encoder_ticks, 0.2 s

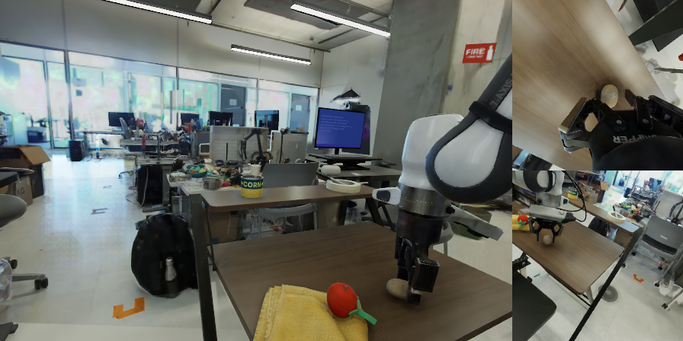R joints -4 41 6 -121 -11 161 -42, 545 32 23, -3 2 -100, -79 61 3, 61. Camera 252 505 335, 90 -39 -18, -38 -92 6
1999,2519,2111,673,1928,3875,1568,61

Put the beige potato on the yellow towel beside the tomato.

2016,2529,2094,681,1921,3891,1579,58
